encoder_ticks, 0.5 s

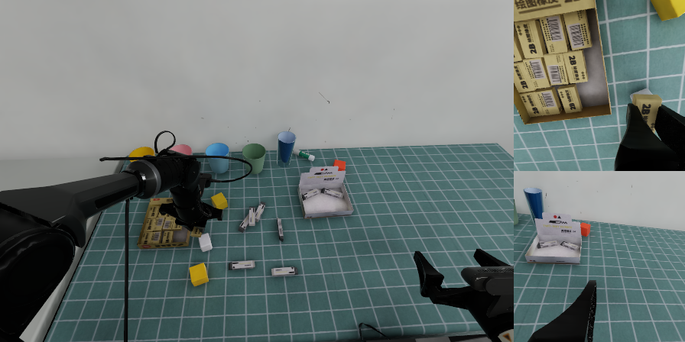R joints -5 1 0 -1 23 -7, 177 -318 177, 93 -10 -35, -5 -99 15, 100. L joints -21 103 -67 3 55 -15, 315 188 69, 0 0 -100, -14 -99 0, 20. Camera 25 49 603, 66 -3 -75, -3 -100 1
1994,2055,2053,2037,2305,1969,100,1812,3224,1291,2079,2679,1879,20

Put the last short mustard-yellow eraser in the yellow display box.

1994,2055,2053,2037,2305,1969,100,1897,3223,1321,2072,2648,1859,14
